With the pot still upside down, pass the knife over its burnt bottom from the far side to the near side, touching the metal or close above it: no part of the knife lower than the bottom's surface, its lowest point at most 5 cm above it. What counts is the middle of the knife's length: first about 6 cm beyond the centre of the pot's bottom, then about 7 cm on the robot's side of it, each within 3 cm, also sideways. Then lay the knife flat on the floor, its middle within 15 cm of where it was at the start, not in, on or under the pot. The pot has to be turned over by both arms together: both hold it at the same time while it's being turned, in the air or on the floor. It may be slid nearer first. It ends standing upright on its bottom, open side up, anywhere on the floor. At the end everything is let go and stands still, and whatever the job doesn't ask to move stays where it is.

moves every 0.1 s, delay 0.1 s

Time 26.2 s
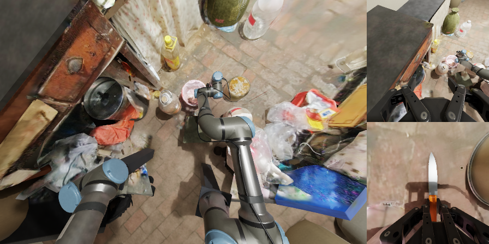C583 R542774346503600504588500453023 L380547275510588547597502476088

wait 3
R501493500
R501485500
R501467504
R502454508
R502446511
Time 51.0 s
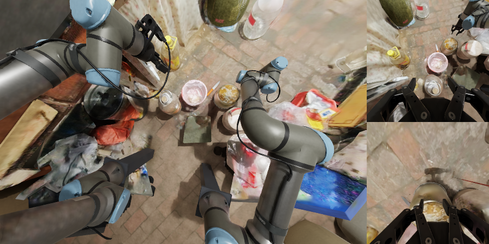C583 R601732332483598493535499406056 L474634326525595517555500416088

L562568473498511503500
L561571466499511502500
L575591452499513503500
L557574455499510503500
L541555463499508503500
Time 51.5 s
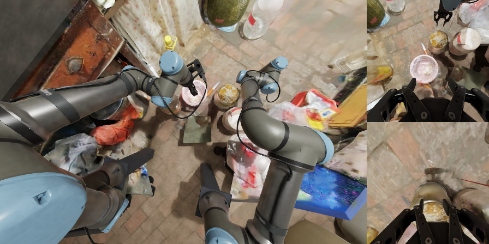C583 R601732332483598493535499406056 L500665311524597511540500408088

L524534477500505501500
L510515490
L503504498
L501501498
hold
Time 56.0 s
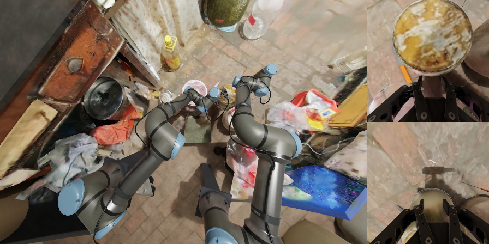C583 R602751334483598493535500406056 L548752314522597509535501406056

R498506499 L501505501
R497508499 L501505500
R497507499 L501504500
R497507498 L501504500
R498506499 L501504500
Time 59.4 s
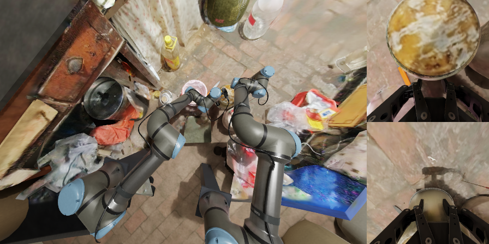C583 R600753332484598493535499406056 L549755314521597509535501406056

R497501501 L504495502
R497501500 L504495502
R497502500 L503496501
R497502500 L503496501
R497501500 L503496501
R497502499 L503496502
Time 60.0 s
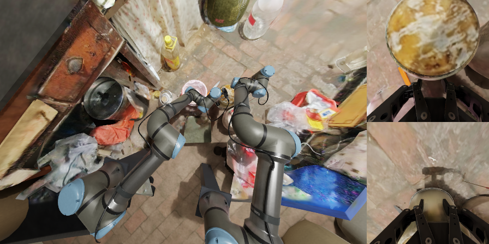C583 R600753333484598493535500406056 L549755314521597509535501406056

R497502499 L503496502
R498500501 L504495502
R498501500 L504496501
R498500500 L504496501
R497501500 L505494502501500498500
R495502499499499501500 L506492502501501497500
R495500500 L506491502501501497500
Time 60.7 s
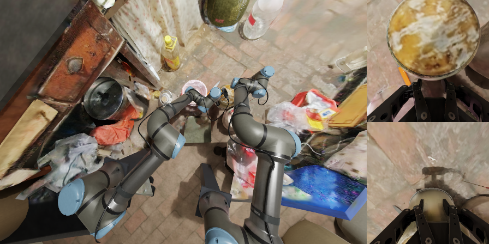C583 R600753332484598493535499406056 L549755314522597509535501406056

R496499500 L505490503
R496495500500500502500 L505487503
R496490501 L506484503502500498500
R496484501500500503500 L506479503503500497500
R496481501500499503500 L506477503503500496500
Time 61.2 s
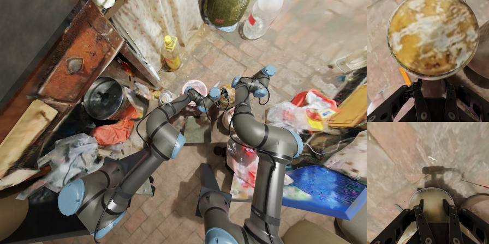C583 R600750332482598493535500406056 L549752314523597510535501406056

R496469501501499507500 L507471502506500494500
R496458500502499511500 L508467503508500492500
R495451499503498514500 L508463504511500491500
R496451499503498515500 L509464503512500491500
R494452498503497516500 L509465503514500490500
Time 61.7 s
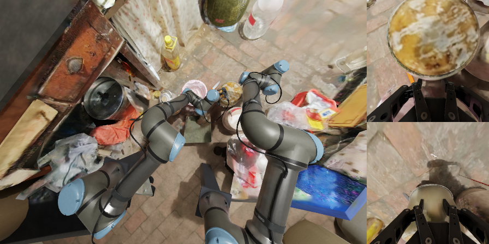C583 R599732332467594496537508407056 L550741315532592521536509407056

R494452497503497516500 L508465504514500490500
R492451496505495517500 L507465504515500491500
R492452495505495517500 L507464504515501491500
R490452493505494517500 L506463504516501492500
R490452492505494516500 L505462504517501492500
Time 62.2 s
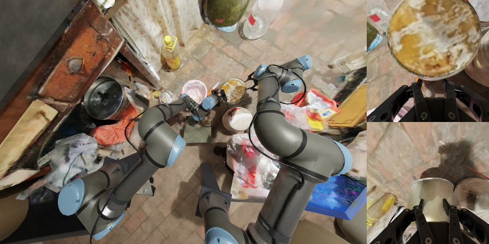C583 R597710330444583498538524411056 L551729316543581541538525411056

R488452491507493515500 L503460504517501493500
R488454489507492515500 L502460503517501493500
R487454488507492515500 L500459503517501494500
R487454487507492514500 L500458503518501494500
R486455486508492513500 L498456503518502495500
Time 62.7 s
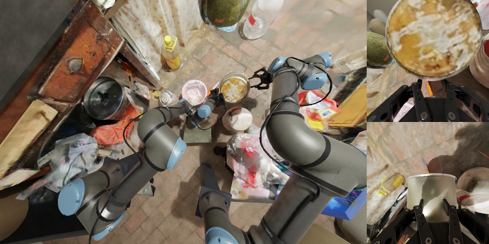C583 R593688325427568499541543419056 L549714318549564560541544420056

R485455485509491512500 L498456502517502495500
R485456485509490512500 L496455501517501496500
R485456484509490511500 L496454500517501495500
R485456483509489510500 L495453499518501496500
R485456483510489509500 L494453499518501496500
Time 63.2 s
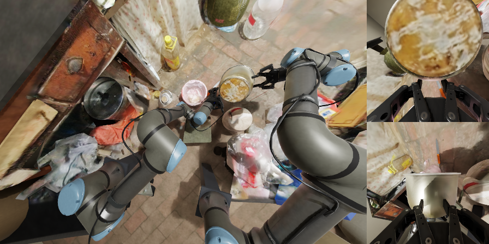C583 R588670319417555496542559431056 L545699318552546572542560432056

R485457482510488509500 L493452499519500497500
R484458482511488509500 L492452498519500497500
R484459481511487508500 L492452497519500497500
R484460482511487507500 L491452497519500497500
R485463482511486506500 L491453496518500498500
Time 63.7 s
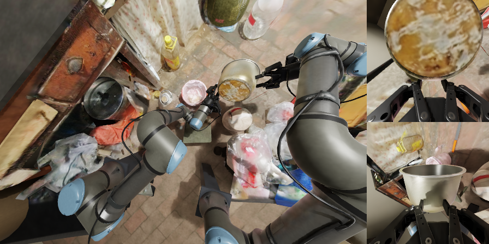C583 R581649309411544487545576453056 L540678318552519583545576454056

R485465483511486505500 L491454495518499499500
R486469484511485505500 L491456494518499500500
R487470484511485505500 L491457494519499500500
R489474485511485505500 L492459493518499500500
R489475486512486504500 L492460494518498500500
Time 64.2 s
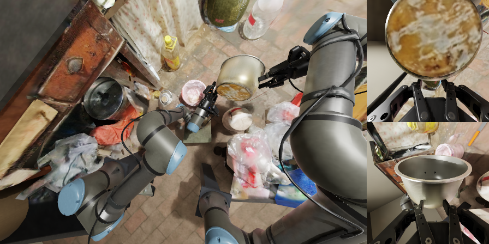C583 R576634301412540474546586477056 L534660316550496586546586478056

R489478488512486503500 L492463492517498500500
R490480487512486503500 L492463491518498501500
R491483488511485503500 L492466490517498502500
R491484489511485503500 L492467491518497502500
R493489494508489501500 L496476493513499501500
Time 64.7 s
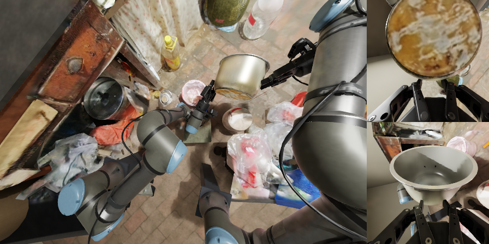C583 R574626295417541463544590501056 L529647314546476585544590501056

R495494498505494501500 L499485495508500500500
R496498500502497500500 L502492496503501500500
R497498501502498501500 L502493496503500500500
R497499500502498500500 L502493496503500500500
R497499500502498500500 L503493496503500500500
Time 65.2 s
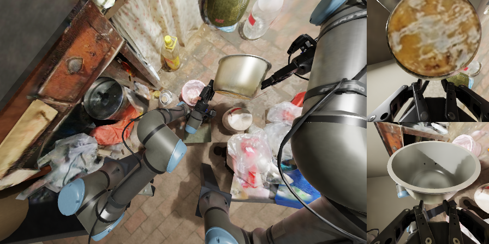C583 R573623294419543459543590511056 L527642313545468584543590512056

R497499500 L503494496
R497499501502498500500 L503494496503501500500
R497499501 L503494496503501500500
R497499501502498501500 L503493496503501500500
R497499501 L502494496
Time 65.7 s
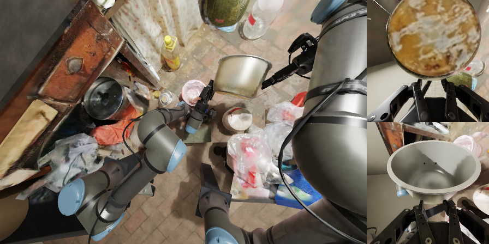C583 R573623293421544458543589514056 L527641312544466583542589515056

R497499501501498501500 L502494496502501500500
R497500500501498500500 L502494497
R497500500 L503493497503501500500
R497500500501498500500 L502493497
R497499501 L503493497503500500500
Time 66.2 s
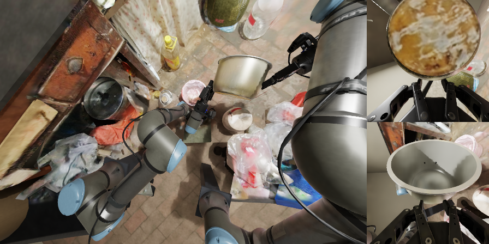C583 R572622293421544457542589516056 L526640312544464582542589516056

R497499501502498500500 L502494497
R497500501 L503494498
R497500501 L503496497
R498500501 L504495497
R498500501 L504495497
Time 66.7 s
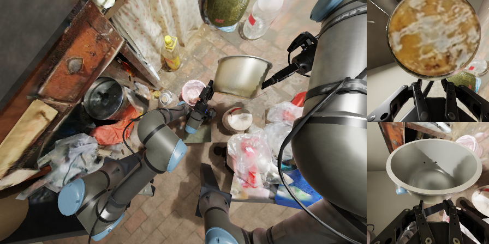C583 R572622293422545457542589518056 L526639311543463582542589518056

R498500501 L504496497
R498500502 L504496497
R498500502 L504496497
R498500502 L504496497
R497501501 L504496498
R497501501 L504496498
R497498499502496501500 L501490496505500501500
R496495498505493501500 L499485493509499501500
R495493497507491501500 L498481491511499502500
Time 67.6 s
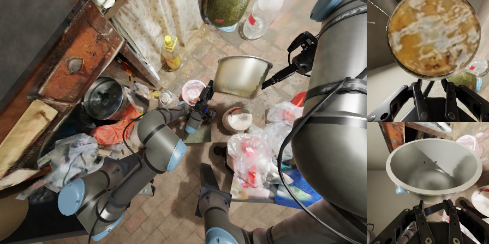C583 R572621292424546455540589522056 L525637311543460581540589523056

R496496499506494500500 L499487493508500501500
R496496500506493500500 L499487493508499502500
R496495500507492500500 L499485492509498502500
R496494499508490500500 L498483490511497502500
R496494500508490500500 L498484489511498502500
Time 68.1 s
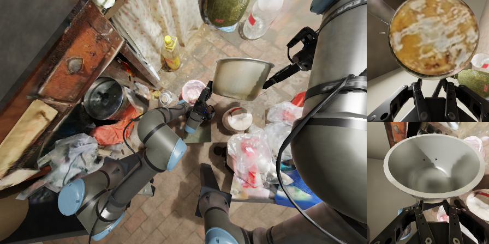C583 R572619291429551451537586536056 L523631308541450576537586536056

R496495500508489499500 L498484489512497502500
R496495501507490499500 L498486490511497502500
R496495502508489499500 L498486489511497503500
R497496503509489500500 L498487488511497504500
R497496503508490500500 L499488489510497503500
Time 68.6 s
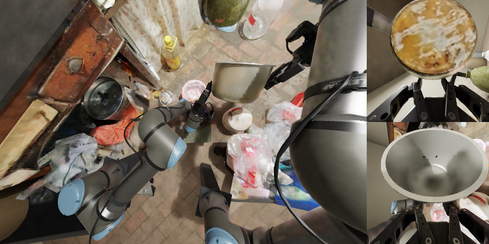C583 R571616291439558446530580552056 L521626304539440570530580552056

R497496503507490500500 L499488489510496503500
R497496504508488499500 L499489487511495503500
R497496504507490499500 L500491488509496503500
R497496504508490499500 L500491488509496504500
R497497505508489500500 L500491486509495505500
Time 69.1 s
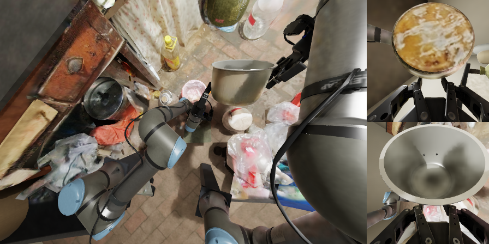C583 R571615292448564444522574564056 L519622300537432564522573565056

R497497505507490500500 L500492488508496504500
R497497505506489500500 L500492489508495504500
R497496506507488499500 L501492487510494505500
R497497506507490499500 L501493489508495505500
R497498505507490499500 L501495488508495505500
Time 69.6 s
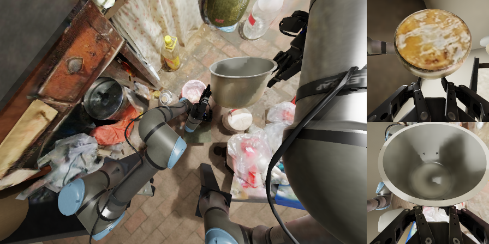C583 R571613294459572444510565575056 L518619294536427557510564576056

R496498506507488500500 L501496486508494506500
R495497508509484500500 L501494482510491508500
R496498508509484500500 L502496482509492509500
R497499505506489500500 L502496488506495506500
R496499505505489500500 L502497489506495507500
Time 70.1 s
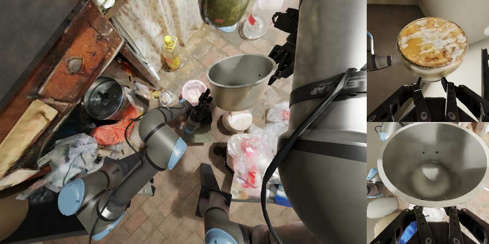C583 R569613297470579446494555583056 L519619288539424553494555583056

R495499506506488500500 L502497488506493508500
R495499506506489500500 L502498489505494507500
R496500505505490500500 L502499489504494507500
R495501505505489500500 L503501487504494508500
R495501505505489500500 L503500487504494508500
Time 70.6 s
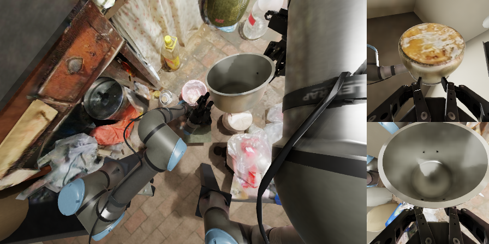C583 R568613299478582448482549585056 L519620284542425552482549585056

R495500504505489500500 L503501488503495508500
R495501504505489500500 L503502488502494509500
R494501504505489499500 L503503487502494509500
R494502503505490499500 L503503488502495509500
R493503503505490499500 L503505488501495509500
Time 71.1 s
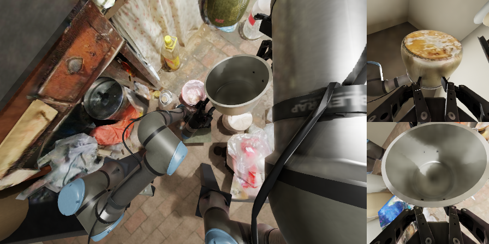C583 R565613301488587452467542584056 L520622278548430554466542584056

R493504502505488499500 L504506487501495510500
R493504502504489499500 L504508488499495510500
R493505501504490499500 L503508489498496510500
R493505500504491499500 L503509489498496510500
R494504500503493499500 L502506491499497507500
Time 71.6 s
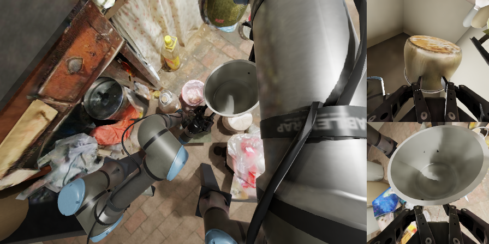C583 R562615302496590456455537581056 L522626273554439558455537581056

R494503499502494498500 L502506492498498506500
R494504499502495498500 L502505493497498505500
R494504498502495499500 L502506493497498506500
R495504499502495499500 L502505493498499505500
R495504499501496499500 L501504494498499505500
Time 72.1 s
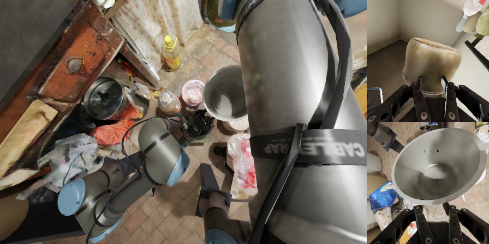C583 R560618301502591459448535577056 L522631269558448563448535578056

R496503499501496499500 L501503495499499504500
R497502499 L501501497499499503500
R497502499501498500500 L501501497499500502500
R497502499501498499500 L501502497498500502500
R497503499 L501502496499500503500
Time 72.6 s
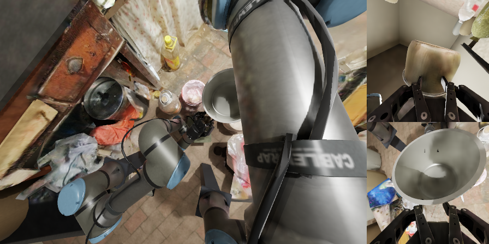C583 R558619300504592461445535576056 L523633267560452564445535576056

R497502499501498499500 L501501496499499502500
R497502499 L500501497499499502500
R497501499501498500500 L501500497
R498502499 L500500498499500502500
R498502499501498500500 L501500498
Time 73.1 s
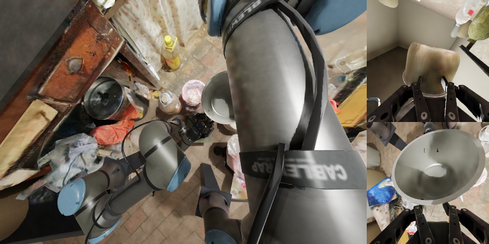C583 R557620300506592462443534575056 L523635266560455566444534575056

R498502499 L500500498499500502500
R498501500 L501500498
R497501499500499499500 L501500498
R498501500 L501500499500500501500
R497502499 L500500498
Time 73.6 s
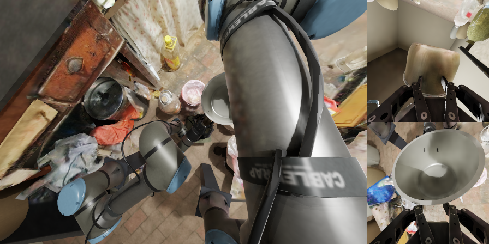C583 R557620299508593463442534574056 L523635265561457567443534574056

R497502499500499500500 L501501498499500502500
R498502499 L500500498
R498501499500498500500 L501500498499500501500
R498501500 L501499498
R497501500 L501500498499500501500
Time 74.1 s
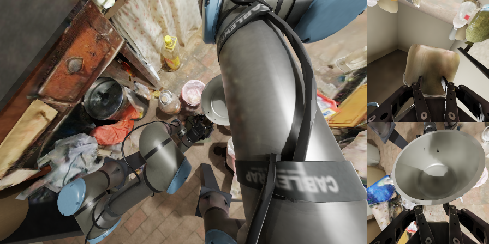C583 R556621299508593463441534573056 L523637264562460567442534574056

R498501500
L500498499
L500497500
L500497500
L500497500
L500497500
L501497500
L501497500
L501497500
R496502497501498499500 L500502496498500502500
R492505494500496499500 L499506491496499505500
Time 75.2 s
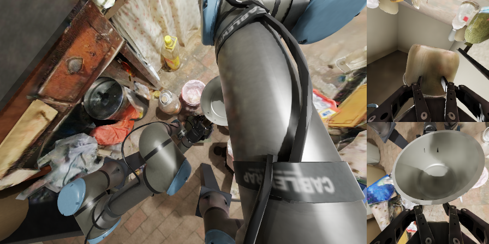C583 R556621299509593464441534573056 L523637264563462568441534573056

R489507491500495499500 L498509488495499506500
R489507491499496499500 L498509489495499506500
R492505493500497499500 L498507491495500504500
R491506493499497499500 L498506491495500504500
R491507492499497500500 L497506490495500504500
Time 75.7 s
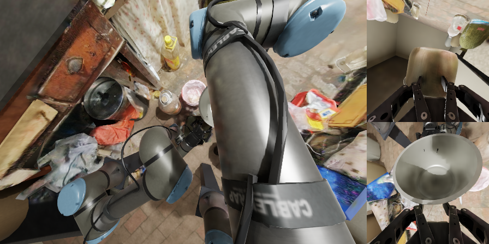C583 R552624296513593464437535570056 L522642259565472571438535570056

R489507490499497500500 L496508488495499505500
R489507489499497500500 L496507488495499505500
R489507490499497500500 L496507488495499505500
R490508490499497500500 L495507488495500504500
R490509489499497500500 L495506488495500504500
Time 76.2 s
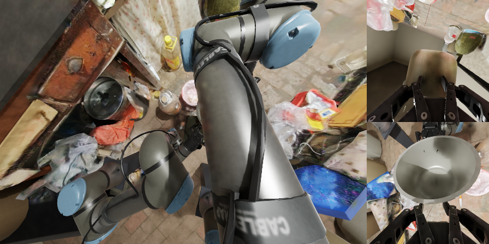C583 R547627291515592464434536566056 L520646253566484573434536567056

R489508489499497500500 L494506488494500504500
R489508489499497500500 L494506488494499504500
R489508489498497500500 L494506488495499504500
R491507491 L495505490496499503500
R491507491499498500500 L495504491496500503500
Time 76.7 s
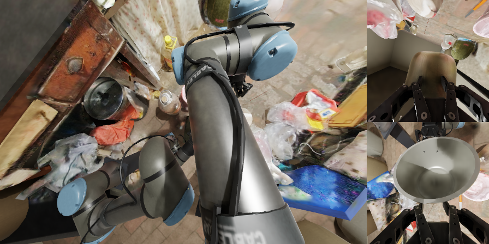C583 R542631287517592463432538563056 L518650247566495575432537563056

R491508490499498501500 L494505490496500502500
R489509489499497501500 L493505488496499503500
R489509489498497501500 L493505488496499503500
R489508489498497501500 L493505488495499504500
R490508488 L494505488495499503500
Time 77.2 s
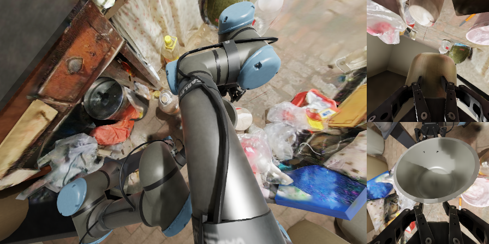C583 R538634283517591463429538559056 L515653241566504575430537561056

R490508488498498501500 L493505488495499503500
R490508489 L493505489496499502500
R489509489498497500500 L492505489496499503500
R489509489499497500500 L493505489496499503500
R489509488498497501500 L492505488496499503500
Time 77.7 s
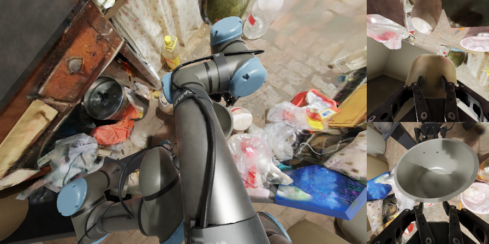C583 R534637278518591462427538557056 L512656236565512575427538557056

R490508488 L493505489496499502500
R490508488498498501500 L492505489497498502500
R489508489499498501500 L493505489497498502500
R489509489498497501500 L492504489497498502500
R489509488498497501500 L493505489496499502500
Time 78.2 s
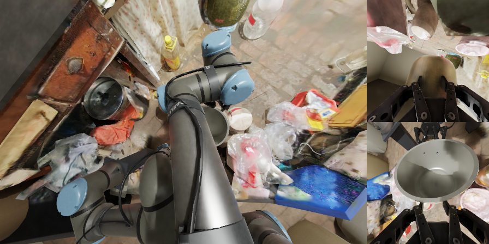C583 R529641273518590461424538553056 L509660230563519575425538554056

R490509488498497501500 L492504489496499502500
R490509488 L492505489496499502500
R490508488499498501500 L492504489497498502500
R489508488499498500500 L493505489497498502500
R490508488498497501500 L493504489497498502500
